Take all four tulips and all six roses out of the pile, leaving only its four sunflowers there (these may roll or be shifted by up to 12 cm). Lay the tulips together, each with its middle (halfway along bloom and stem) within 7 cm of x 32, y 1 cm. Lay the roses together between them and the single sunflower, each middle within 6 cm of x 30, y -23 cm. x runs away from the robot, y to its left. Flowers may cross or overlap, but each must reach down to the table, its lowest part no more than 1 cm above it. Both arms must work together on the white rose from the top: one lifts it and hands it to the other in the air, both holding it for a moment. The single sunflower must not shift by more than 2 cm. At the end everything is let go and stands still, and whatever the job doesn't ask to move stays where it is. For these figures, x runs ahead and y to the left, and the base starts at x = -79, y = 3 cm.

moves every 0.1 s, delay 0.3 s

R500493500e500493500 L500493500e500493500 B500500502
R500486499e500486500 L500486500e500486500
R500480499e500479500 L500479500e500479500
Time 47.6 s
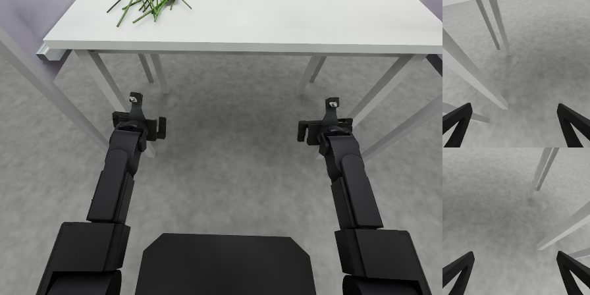C560 R579630348513554584599484496099e581607231 L439629352492551586599517499099e431607234

R500474500e500474500 L500474500e500474500
R500470499e500469500 L500469500e500469500
R500466499e500466500 L500465500e500465500
R500462500e500462500 L500463500e500462500
R500459501e500458500 L502459501e501458500
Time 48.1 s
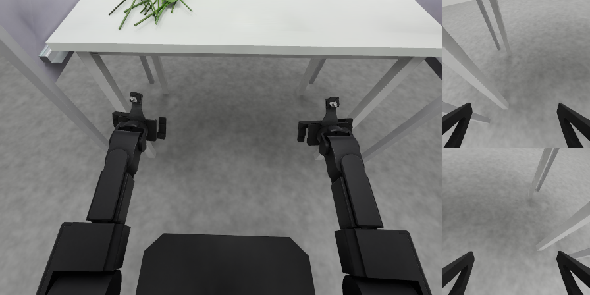C561 R580629347513554583599484496099e582606230 L441628350492551585599517499099e432606232

R500458501e500454500 L501458502e501454500
R500457501e499450500 L500458502e501450500
R500456502e498446499 L499458501e501446499
R500457502e497443499 L499457501e502442499
R500456502e496439499 L500457502e504439499
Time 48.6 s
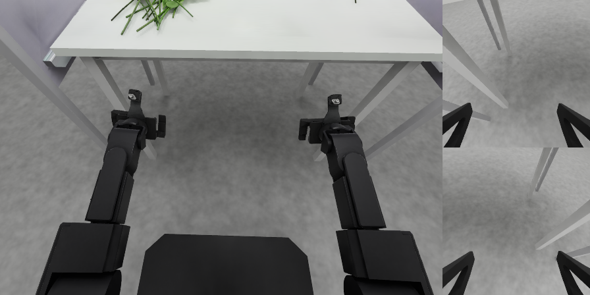C560 R579624349513555583599484495099e581605232 L440624352492553585599516499099e430605235

R500456503e494435499 L500457502e505435498
R500463503e493439499 L499464503e506439498
R500470503e492442498 L499469503e507442498
R500469501e491439497 L499468503e508438498
R500472501e492441497 L499470502e508441498
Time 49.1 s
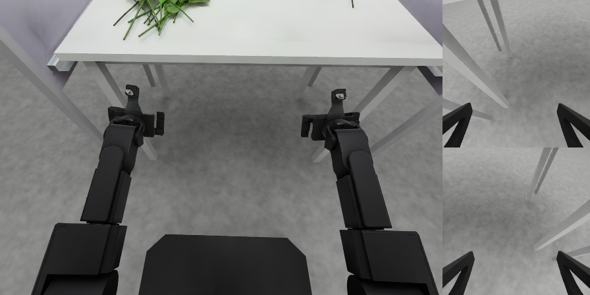C560 R581620350513554583599484495099e585605234 L442620353492553584599516499099e432605237

R500468501e492438497 L499466503e508437498
R500471501e491441497 L499470502e508440498
R500467501e491437497 L499466503e508436498
R500470501e492439497 L499469502e508439498
R500473502e491443497 L499472503e508442498
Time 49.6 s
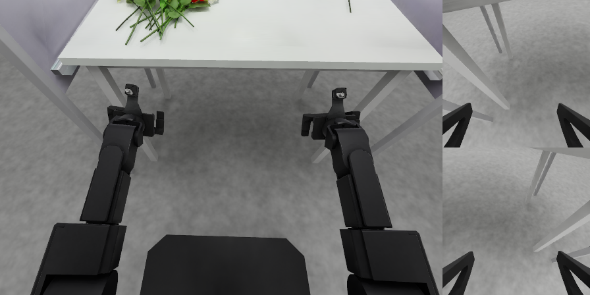C560 R579621347513554583599484495099e583606230 L440622350492553585599516499099e430606233

R500469501e491439497 L499468503e508438498
R500473500e492441497 L499471502e508441498
R500468501e491438497 L499466503e508437498
R500472501e492440497 L499470502e508440498
R500467501e491437497 L499465503e508436498
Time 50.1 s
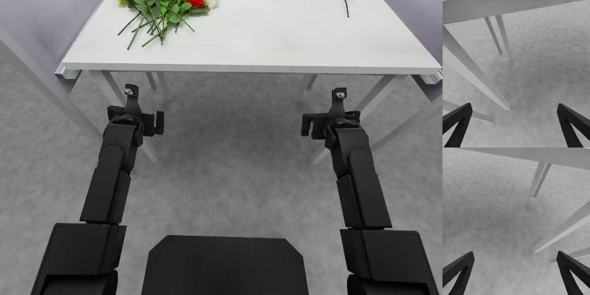C560 R580622346514554583599484494099e583607229 L441622350493552585599516498099e429607233

R500471501e492440497 L499469502e508439498
R500473502e492443497 L499472503e508442498
R500470501e491439497 L499468503e508438498
R500473500e492441497 L499471502e508441498
R500469501e491438497 L499466503e508437498
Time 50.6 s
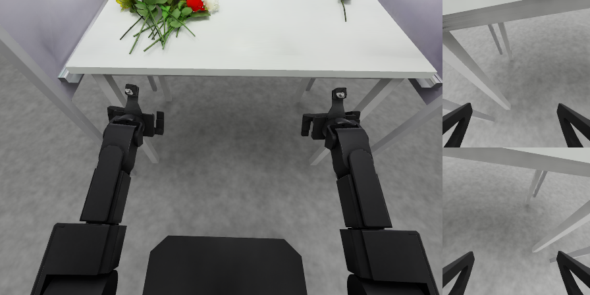C561 R582620348512554584599484495099e587605231 L443620350492552585599516500099e433605233

R500472501e491441497 L499470502e508440498
R500468501e491437497 L499466503e508436498
R500471501e492440497 L499469503e508439498
R500474501e492443497 L499472503e508442498
R500470501e492439497 L499468503e508438498
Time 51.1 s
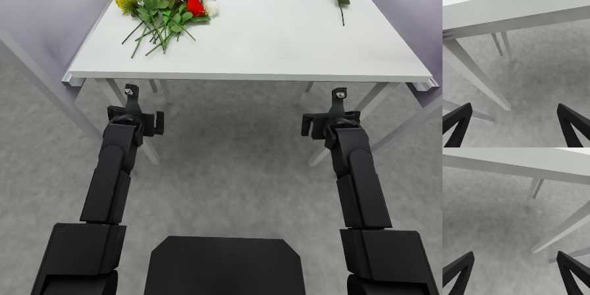C560 R584620350513554583599484495099e588605234 L445620353492553585599516499099e435605236

R500473500e491442497 L499470502e508441498
R500469501e492438497 L499466503e508437498
R501472501e491441497 L499470502e508440498
R500468501e491437497 L499466503e508436498
R501471501e492439497 L499469502e508439498
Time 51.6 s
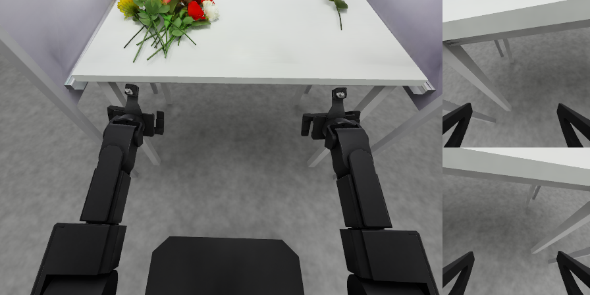C560 R582622348513554583599484494099e585607231 L443622352493552585599516498099e431607235

R501474501e491443497 L499472503e508442498
R501470501e492438497 L499468503e508438498
R501473500e492441497 L499471502e508441498
R501469501e491438497 L499466503e508437498
R500472501e492441497 L499470502e508440498
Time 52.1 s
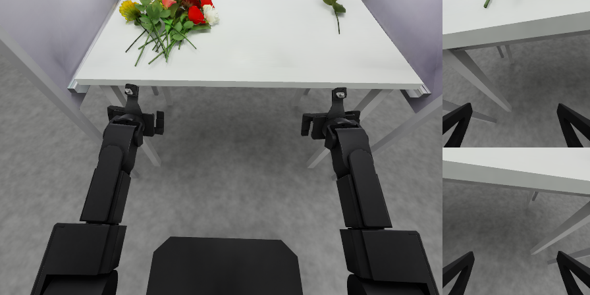C560 R580619345512554584599484496099e585604229 L441619347492552585599516500099e432604230

R501468501e492436497 L499466503e508436498
R500471501e491440497 L499469502e508439498
R500474501e491443497 L499472503e508442498
R501470501e491439497 L499468503e508438498
R500473500e491442497 L499471502e508441498
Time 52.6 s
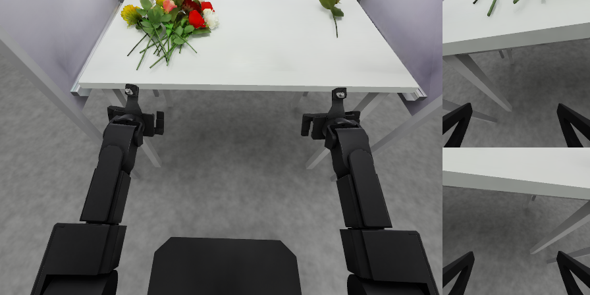C560 R578620347512554583599484496099e583605230 L439621349492553585599516500099e429605232

R501469501e491438497 L499466503e508437498
R501472501e491441497 L499470502e508440498
R501468501e491437497 L499465503e508436498
R501471501e491440497 L499469502e508439498
R501474501e491443497 L499472503e508442498
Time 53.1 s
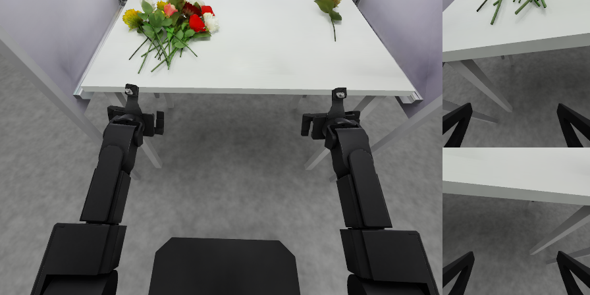C561 R579619348513554583599484495099e583604231 L440620351492553585599516499099e430605234

R501470501e491439497 L499468503e508438498
R501473500e491442497 L499471502e508441498
R501469501e491438497 L499466503e508437498
R501472501e491441497 L499470502e508440498
R501468501e491437497 L499466503e508436498
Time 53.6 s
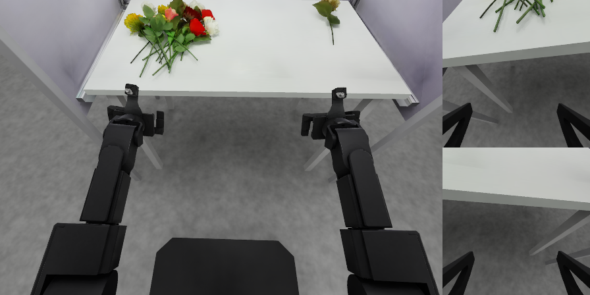C560 R580618349513554583599484495099e584603232 L441618352493552585599516499099e430603235

R501471501e491440497 L499469503e508439498
R501474501e491443497 L499472503e508442498
R501470501e491439497 L499468503e508438498
R501473500e491442497 L499470502e508441498
R501469501e491438497 L499466503e508437498
